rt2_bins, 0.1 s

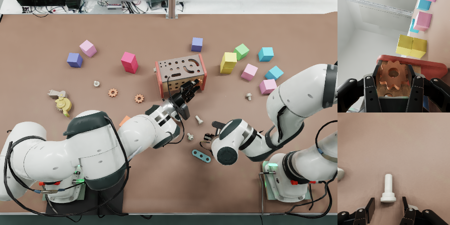R 153 -219 16, 40 -13 -91, -31 -95 0, 50. L 411 -118 114, 64 -76 8, -12 -20 -97, 51. Camera -87 27 1040, 35 0 -94, 0 -100 0

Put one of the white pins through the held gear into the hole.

0 128 129 128 129 127 129 227 128 128 128 128 128 128 224
